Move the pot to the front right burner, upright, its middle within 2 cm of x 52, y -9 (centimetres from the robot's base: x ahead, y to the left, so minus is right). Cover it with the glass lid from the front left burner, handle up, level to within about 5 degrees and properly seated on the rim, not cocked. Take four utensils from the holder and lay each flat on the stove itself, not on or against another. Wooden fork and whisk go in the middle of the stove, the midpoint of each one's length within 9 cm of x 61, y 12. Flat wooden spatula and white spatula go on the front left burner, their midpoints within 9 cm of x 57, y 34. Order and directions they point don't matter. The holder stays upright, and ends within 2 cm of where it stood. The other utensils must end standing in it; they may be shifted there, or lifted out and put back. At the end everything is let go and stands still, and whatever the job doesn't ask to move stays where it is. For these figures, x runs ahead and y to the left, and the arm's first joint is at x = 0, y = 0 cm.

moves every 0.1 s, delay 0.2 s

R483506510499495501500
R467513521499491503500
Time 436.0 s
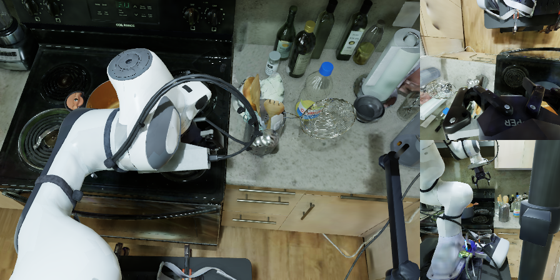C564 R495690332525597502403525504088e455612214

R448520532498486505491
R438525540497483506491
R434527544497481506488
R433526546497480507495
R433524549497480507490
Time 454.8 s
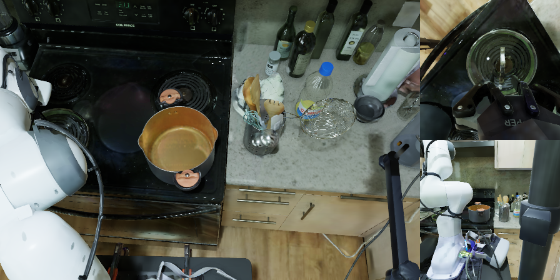C564 R373751383500600499432501574045e428631292

R495501504
R496501503
R497501503
R498501502
R498501502
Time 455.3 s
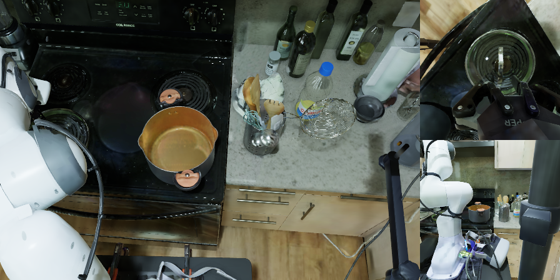C564 R372750384500600500433500574045e427631292

R498501502
R498501502
R498501502
R498501502
hold
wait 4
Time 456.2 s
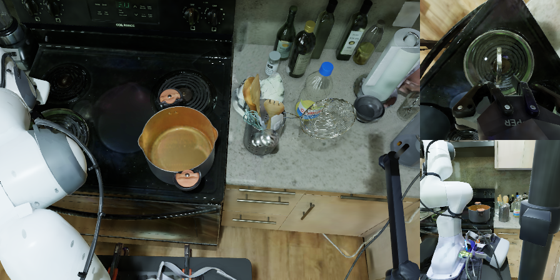C564 R372751384500600500433500574045e427632293

hold
hold
hold
hold
R501508499
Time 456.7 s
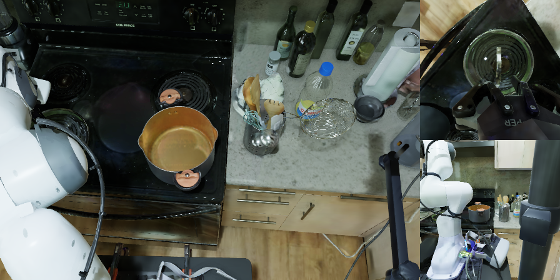C564 R372751384500600500433500574045e427632293

R501515500
R501523501
R501527503
R499525505
R498521506
R498515506
R498510506
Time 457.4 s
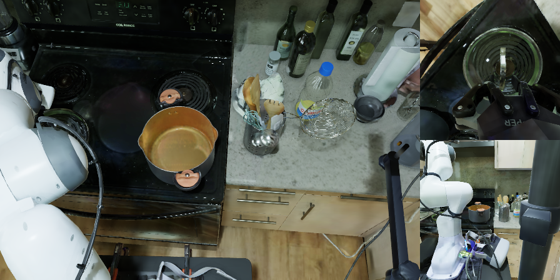C564 R373758383501600498433502574045e426635295

R498505505503500501460
R498502505503500501460
R498501504503500501460
R498500504502500501466
R498500503502500501476
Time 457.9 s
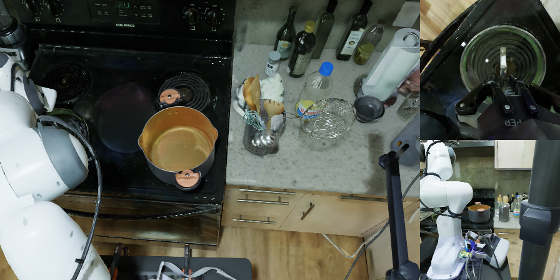C564 R373762384501600498433502574029e425636297

R498500503502500501485
R498500503502500501486
R498500503502500501486
R498500503
R498500503
R499500503
R499500502
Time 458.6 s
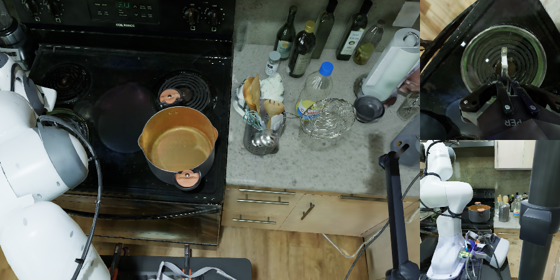C564 R372762384501600498433502574014e425636297

R500491501
R500481500
R502468500
R504455500
R513442498
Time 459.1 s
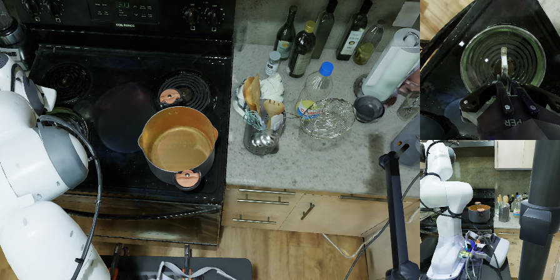C564 R372761385500600499433500574015e426636297

R523434496
R523446493
R520462491
R514478488
R510488487498497499490
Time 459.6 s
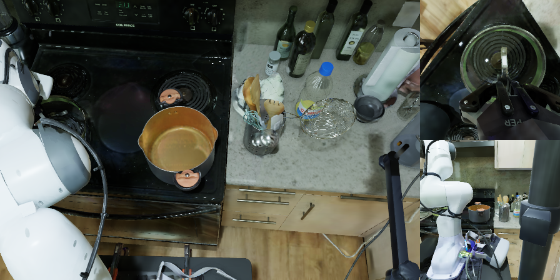C564 R374747388499600502435498576015e429631293

R508491487498497499490
R507489490498498499490
R506488492
R505487493
R505487494
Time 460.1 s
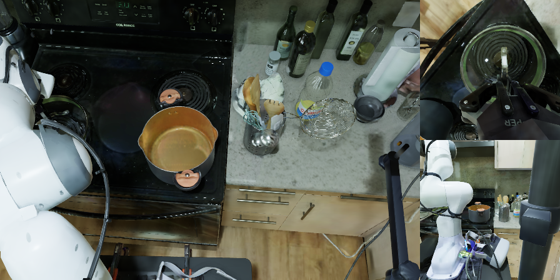C564 R376746386500600501434499575015e430630292

R504488494
R504488494
R504489494
R504491495
R504493495
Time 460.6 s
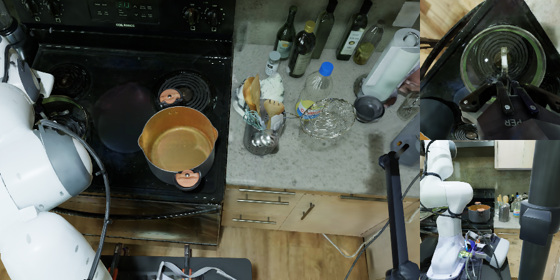C564 R376745386500600500434500575015e430629291

R503494495
R503494496
R503493496
R503493496
R503493496
R503493496
R503493496
R503493496
R503493497
R502495497
R501498498
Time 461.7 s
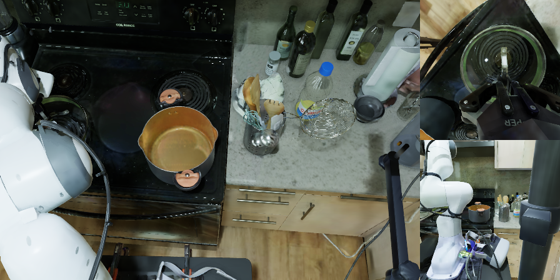C564 R377744385500600500433500575015e430628291

hold
hold
hold
hold
R498500501
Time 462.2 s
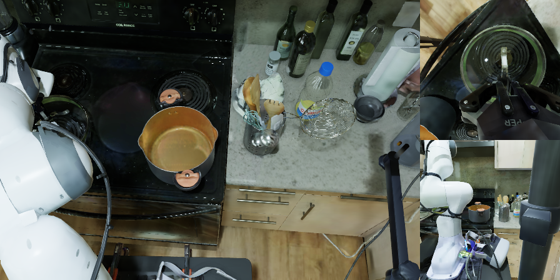C564 R377743385500600500433501574015e431627290

R498500501
R498500501
R498500501
R498500501
R513485499
R528470496
R545452493
R556440489
R563437485
R566440482499502501490
R568451479498504501490
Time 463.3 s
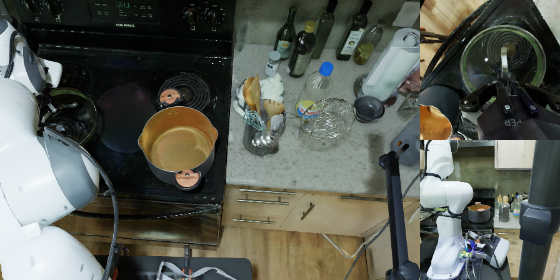C564 R389731385501600500433501574015e436622284

R570462478497507501490
R573476478496510500490
R577486479496513500490
R579494480495515499490
R581499480495516499490
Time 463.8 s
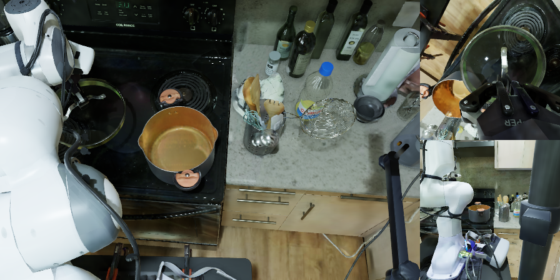C564 R417714380502600497439503579015e447613272

R582500481495517499490
R582499482495517498490
R582498482495517498490
R583497483495517497490
R574501486496513497490
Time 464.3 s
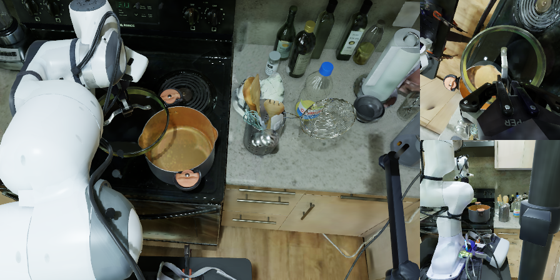C564 R448713374502599490457510590015e455610266

R565506490497510496490
R551513494498506496490
R541518498499502496490
R527516502499500497490
R517512506500499496490
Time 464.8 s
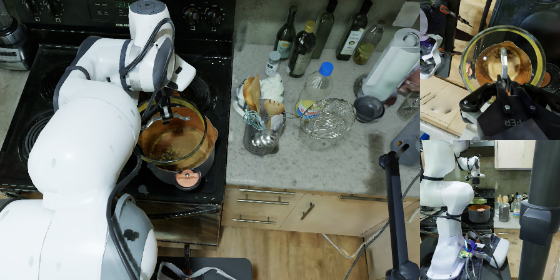C564 R473714368500599485472515595015e459610265

R510508509501499496490
R507505510502499496490
R507503510502499496490
R507503509501499496490
R507503509501499497490
